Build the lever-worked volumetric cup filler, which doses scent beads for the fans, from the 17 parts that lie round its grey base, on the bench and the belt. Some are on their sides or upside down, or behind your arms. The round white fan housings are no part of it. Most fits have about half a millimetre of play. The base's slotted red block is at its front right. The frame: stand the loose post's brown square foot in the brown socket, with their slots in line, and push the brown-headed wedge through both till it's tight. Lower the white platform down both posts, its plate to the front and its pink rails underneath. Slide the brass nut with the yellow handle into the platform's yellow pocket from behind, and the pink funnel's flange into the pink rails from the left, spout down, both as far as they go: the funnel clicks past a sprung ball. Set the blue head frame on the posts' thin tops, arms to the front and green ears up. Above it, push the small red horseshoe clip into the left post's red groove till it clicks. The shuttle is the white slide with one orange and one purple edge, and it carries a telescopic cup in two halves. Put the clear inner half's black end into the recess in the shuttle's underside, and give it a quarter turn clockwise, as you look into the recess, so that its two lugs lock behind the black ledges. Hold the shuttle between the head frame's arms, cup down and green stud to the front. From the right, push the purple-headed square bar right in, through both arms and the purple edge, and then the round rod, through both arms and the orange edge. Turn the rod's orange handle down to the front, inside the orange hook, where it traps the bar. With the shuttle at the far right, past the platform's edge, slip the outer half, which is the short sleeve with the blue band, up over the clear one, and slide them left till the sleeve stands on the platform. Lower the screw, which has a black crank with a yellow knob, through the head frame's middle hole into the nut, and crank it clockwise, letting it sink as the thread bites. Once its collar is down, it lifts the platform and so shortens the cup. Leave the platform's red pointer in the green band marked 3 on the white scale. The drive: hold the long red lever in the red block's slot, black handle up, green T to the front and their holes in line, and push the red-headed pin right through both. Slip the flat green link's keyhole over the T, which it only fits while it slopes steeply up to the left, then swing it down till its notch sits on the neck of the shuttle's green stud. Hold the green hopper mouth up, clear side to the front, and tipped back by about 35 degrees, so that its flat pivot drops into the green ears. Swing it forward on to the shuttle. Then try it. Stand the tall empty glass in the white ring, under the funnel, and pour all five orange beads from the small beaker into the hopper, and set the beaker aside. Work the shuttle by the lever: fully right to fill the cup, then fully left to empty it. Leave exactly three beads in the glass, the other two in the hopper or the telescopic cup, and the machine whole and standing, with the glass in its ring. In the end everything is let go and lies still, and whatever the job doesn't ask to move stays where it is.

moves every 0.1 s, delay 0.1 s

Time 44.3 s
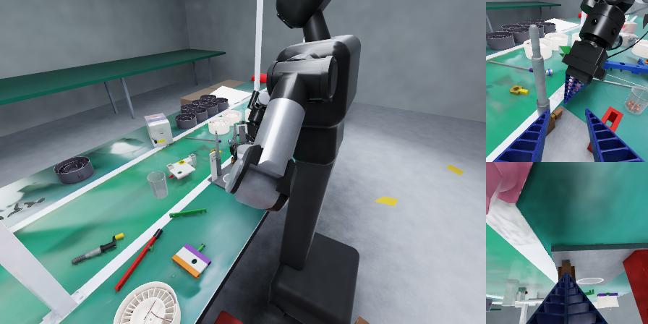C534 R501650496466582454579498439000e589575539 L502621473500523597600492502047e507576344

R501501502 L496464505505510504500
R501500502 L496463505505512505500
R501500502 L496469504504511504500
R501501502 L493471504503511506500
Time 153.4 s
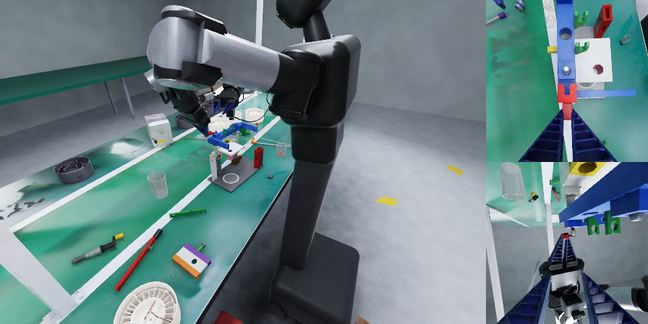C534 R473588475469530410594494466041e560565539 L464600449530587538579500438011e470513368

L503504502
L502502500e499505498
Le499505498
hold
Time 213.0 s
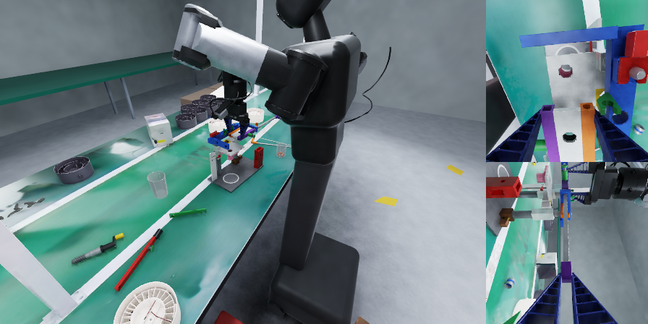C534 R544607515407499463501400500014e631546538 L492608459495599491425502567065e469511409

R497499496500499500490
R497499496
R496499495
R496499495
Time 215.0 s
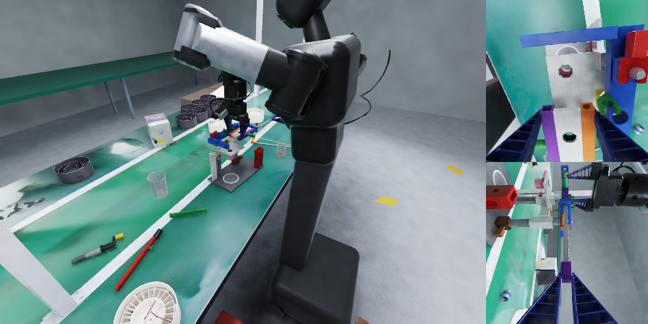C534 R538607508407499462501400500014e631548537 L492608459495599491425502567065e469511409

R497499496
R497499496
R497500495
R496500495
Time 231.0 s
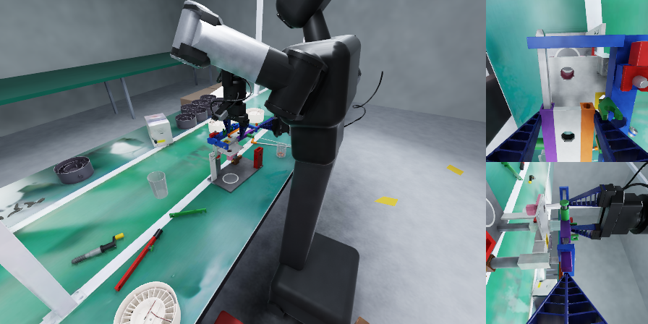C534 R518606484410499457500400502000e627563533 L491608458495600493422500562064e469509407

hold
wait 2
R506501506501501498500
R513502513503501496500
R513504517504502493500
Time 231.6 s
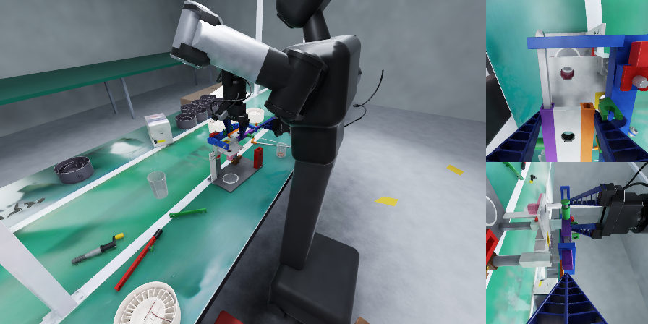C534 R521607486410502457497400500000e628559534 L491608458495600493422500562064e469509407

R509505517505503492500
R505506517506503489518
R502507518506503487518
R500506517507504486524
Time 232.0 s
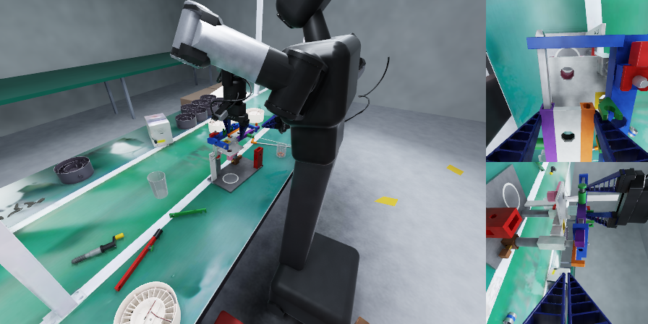C534 R523610493409518462483402493010e631551536 L491608458495600493422500562064e469509407

R499508517508504485514
R499507517507504485507
R498507518506505485500
R497506519505506485500
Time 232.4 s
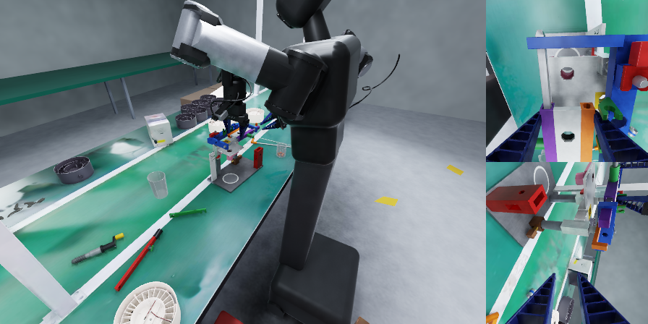C534 R523616500415543470460410484029e636548531 L491608458495600493422500562064e469509407

R497506525506507484500e519553431
R498509531507508483500e497545460
R497508529507508483500e483536489
R495507524505506484500
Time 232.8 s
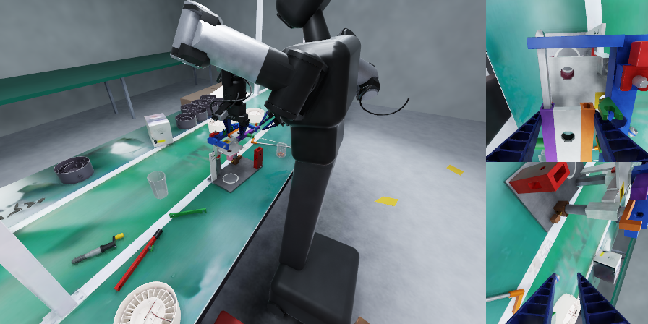C534 R523621509426565481437424483029e642565511 L491608458495600493422500562064e469509407

R494506522503505485500
R495508524502506485500
R496510524502506485500
R496512525500506485500
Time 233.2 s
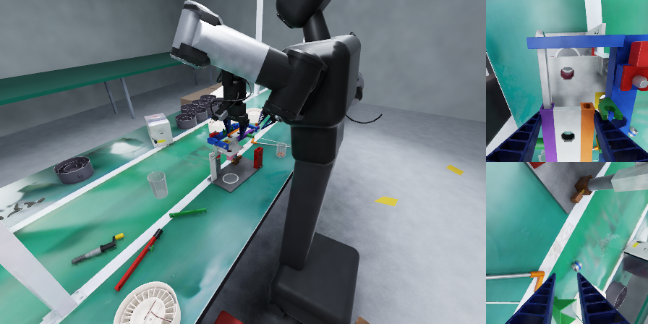C534 R522625519443582490419442488029e629574520 L491608458495600493422500562064e469509407

R496512525498506484500
R496513527496507484500e462487540
R495513528495507486500e465479539
R497515531493506486500
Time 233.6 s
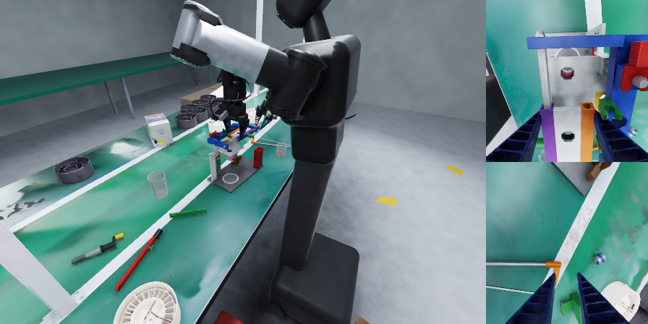C534 R521631529462592490407462499029e613574534 L491608458495600493422500562064e469509407

R498515530491507487500
R497515533490507489500e471483520
R497515531487506490500e471480520
R498515533487506491500
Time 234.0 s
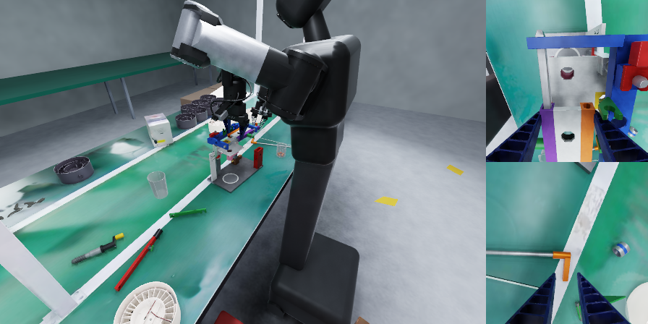C534 R519637540478595478403480512029e600569542 L491608458495600493422500562064e469509407

R498514527488505494500
R498510517491504496500e480490507
R498509513492503497500e482488508
R500509514494501498500
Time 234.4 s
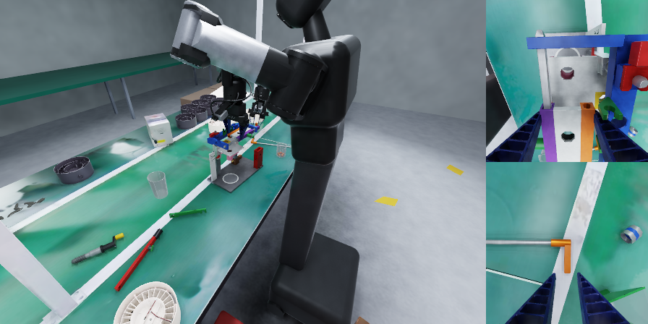C534 R518642549484592463402490519029e590565546 L491608458495600493422500562064e469509407

R499509512494502499500
R499507507494502499500
R499506505496502499500e487491504
R499505503497501500500e489489504
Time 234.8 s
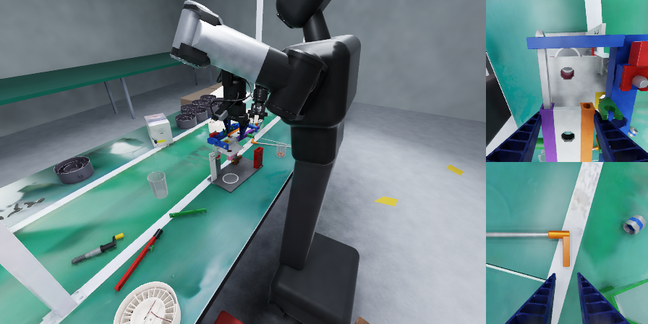C534 R518645552484588456403493521029e582564546 L491608458495600493422500562064e469509407

R502506507498500499500
R500505504
R498505502497501500500
R499505502497500500500
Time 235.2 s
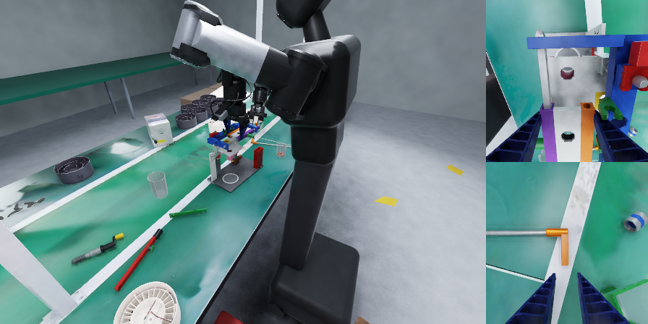C534 R518648554485587453403494522029e578562547 L491608458495600493422500562064e469509407

R499503501e491493502
Re497493503
R504501504
R502500501
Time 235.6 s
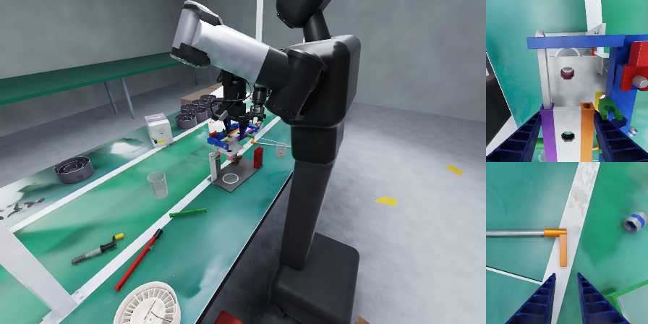C534 R517649554485586451403495522029e575561547 L491608458495600493422500562064e469509407

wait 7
R500507496500501499500
R500513492501502498500
R500515490
R500508494
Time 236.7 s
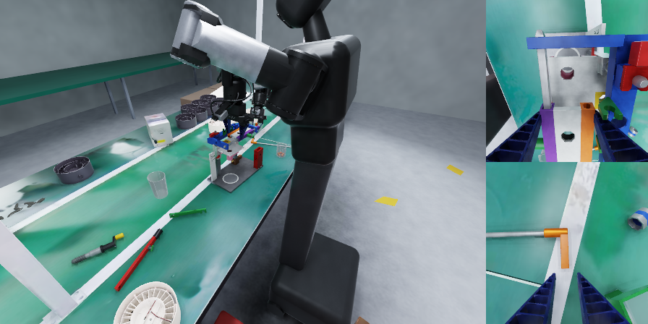C534 R517652553485587452403496524029e576562547 L491608458495600493422500562064e469509407

R500507495
R499508496e497497501
R499508494e496497501
R501506500
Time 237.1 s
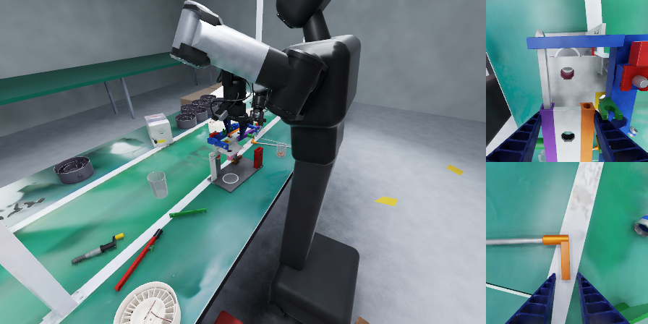C534 R517655550485586452403496524029e575563546 L491608458495600493422500562064e469509407

R500506498
R499505497
R499505497
R500506498
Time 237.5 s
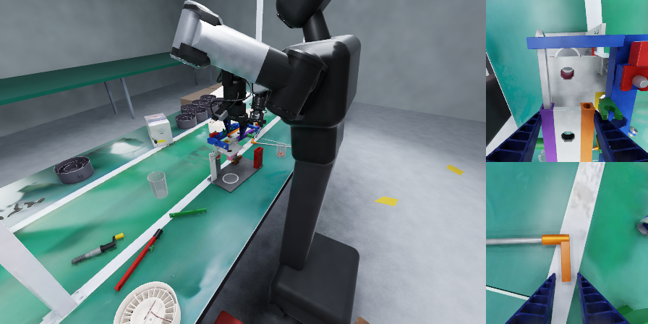C534 R517656550485587452403496524029e575563546 L491608458495600493422500562064e469509407

R500504498500500500471
R500502499500500499471
R500501499500500499485
R500501499501499500489
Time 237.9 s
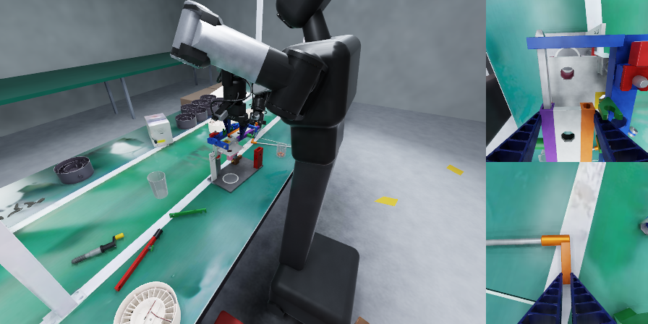C534 R517657550485587452403497524012e574564546 L491608458495600493422500562064e469509407

R500501499501499500489
R501501500500500500489
hold
hold
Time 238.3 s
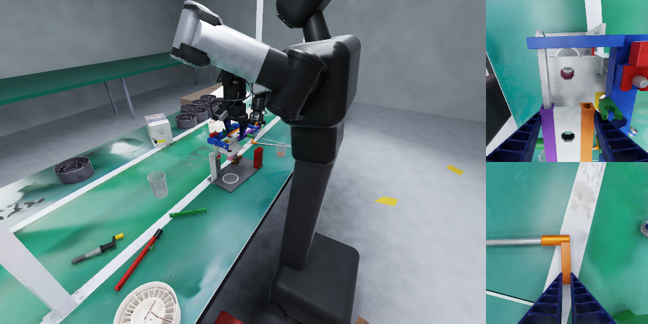C534 R516657549485587452403496524012e576563546 L491608458495600493422500562064e469509407

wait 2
R501490503500502501490
R501478506501504502490
R498472511501506505490
R497472511501507507490
R500473516501510508490
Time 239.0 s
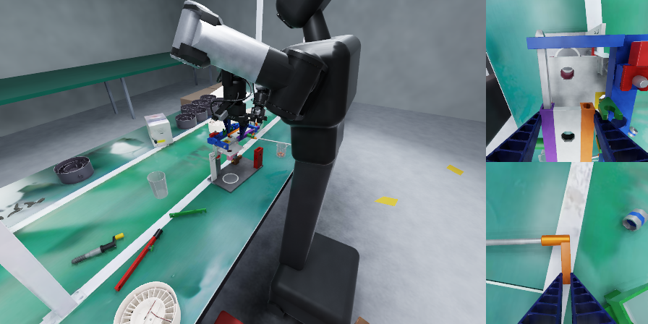C534 R517648554476586456406491533012e585558549 L491608458495600493422500562064e469509407

R499473518501512509490
R500474520502514509490
R499473520502515510490e534477503
R500473519502515511490
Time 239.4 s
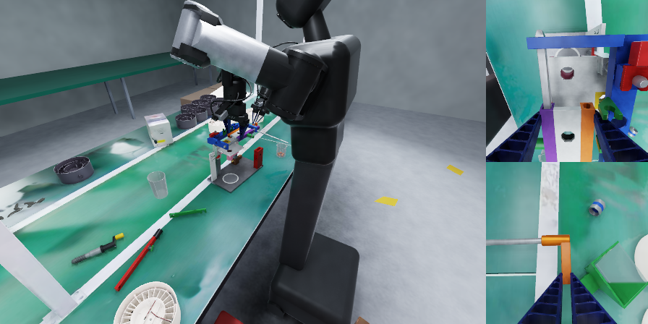C534 R516636563455582465417477551012e598551551 L491608458495600493422500562064e469509407

R501475519502515510490
R502475517501515510490
R501475517501515511490
R502476516502515510490
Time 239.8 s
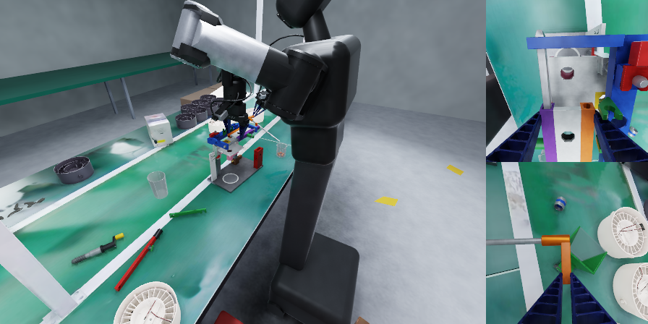C534 R517627571438576478434465566012e610543550 L491608458495600493422500562064e469509407

R502477515502515510490
R502478513501515510490
R503480513501515510490
R504482512501515509490
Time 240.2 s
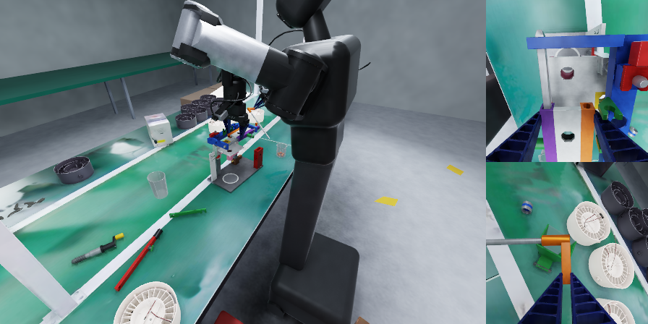C534 R518616579423564499460454579012e619534547 L491608458495600493422500562064e469509407

R505485511501516508490
R505489509500517507490
R505492507499516506490
R506497504499516504490
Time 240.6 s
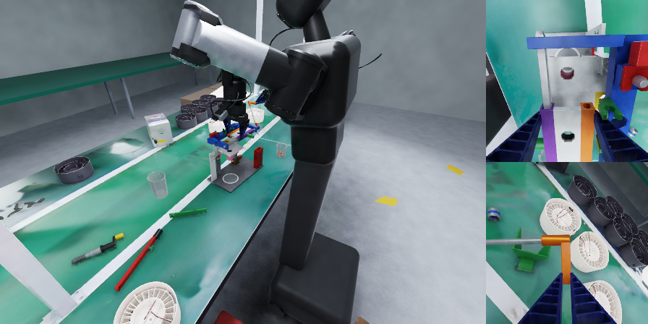C534 R520612584419556517484450585012e623530545 L491608458495600493422500562064e469509407

R507500502498517502490
R509506496497517499490
R509509494496516497490
R509511490494515495490
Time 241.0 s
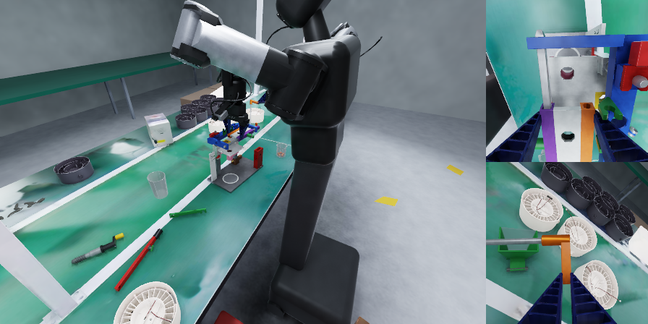C534 R525614586427557539510453588012e619523547 L491608458495600493422500562064e469509407

R509510489494515494490
R508509486493513493490
R508510483491512492490
R508508482490512492490
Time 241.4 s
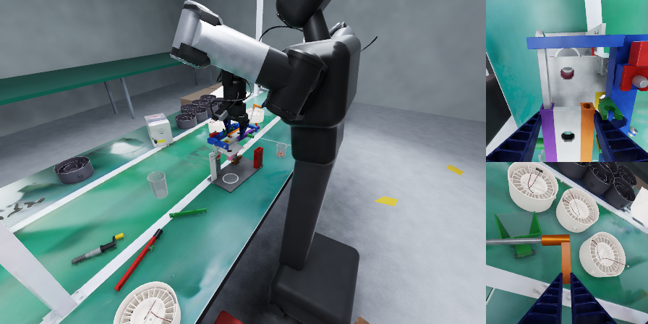C534 R530618582442568546523460589012e616523549 L491608458495600493422500562064e469509407

R508506481490511491490
R509504481490510491490
R508502480489510491490
R508499480488509490490
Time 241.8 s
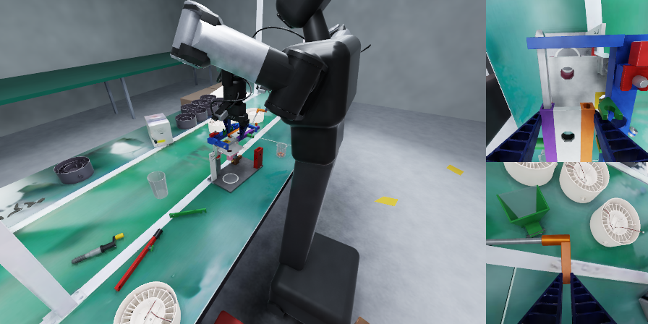C534 R536622574462582543534469589012e613525550 L491608458495600493422500562064e469509407

R507496480488509491490
R508492482489509491490
R508491481489509491490
R508487481488509491490
